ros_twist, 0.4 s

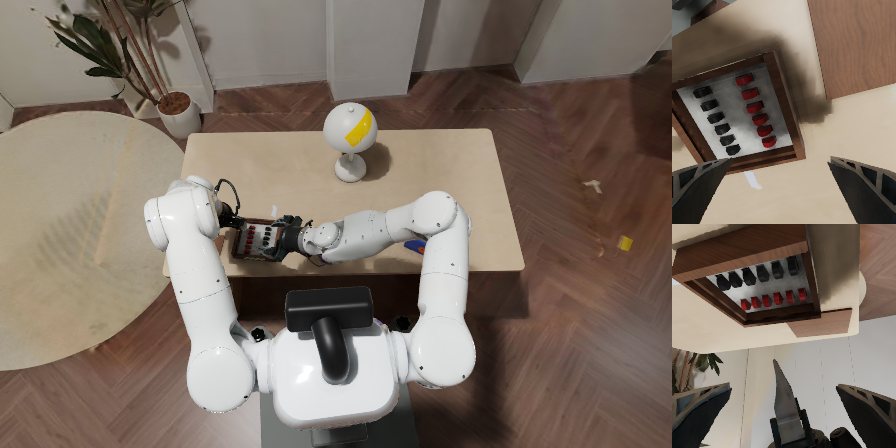R 432 176 145, 38 78 -50, -90 44 0, 83. L 498 288 121, 23 -15 -96, 44 90 -4, 70. Camera -133 0 1251, 47 -3 -88, -6 -100 0

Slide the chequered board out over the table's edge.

right_twist: {linear: {x: -0.001, y: -0.004, z: 0.000}, angular: {x: -0.01, y: 0.00, z: 0.00}}
right_gripper: {position: 0.084}
left_twist: {linear: {x: 0.042, y: 0.135, z: -0.044}, angular: {x: 0.07, y: 0.09, z: 0.28}}
left_gripper: {position: 0.069}
